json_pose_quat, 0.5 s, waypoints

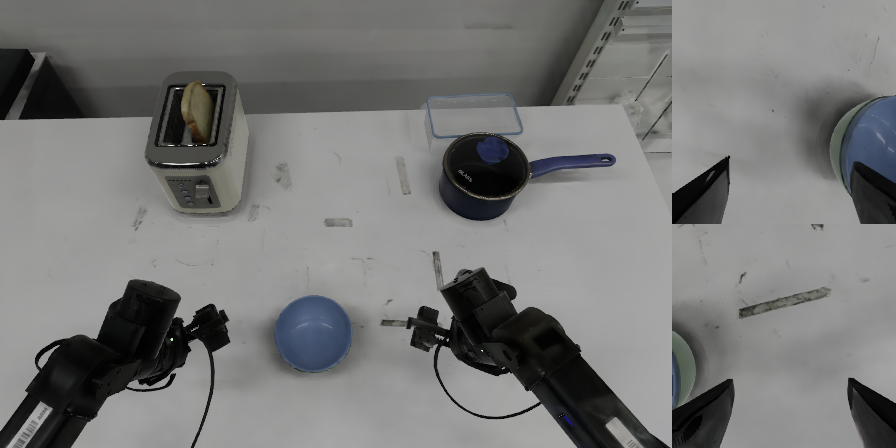R 213 -187 127, 30 17 -94, -27 -93 -25, 66. L 216 181 154, 39 -23 -89, 33 -87 37, 65. Camera -7 -22 870, 51 0 -86, -2 -100 -1
{"right": {"position": [0.213, -0.187, 0.127], "rotation": [0.109, -0.972, 0.156, -0.137], "gripper": 0.066}, "left": {"position": [0.216, 0.181, 0.154], "rotation": [0.157, 0.952, 0.201, 0.171], "gripper": 0.065}}

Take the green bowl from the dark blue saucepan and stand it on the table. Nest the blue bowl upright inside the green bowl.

{"right": {"rotation": [0.105, -0.973, 0.155, -0.138]}, "left": {"position": [0.212, 0.180, 0.153], "rotation": [0.154, 0.955, 0.193, 0.163], "gripper": 0.066}}
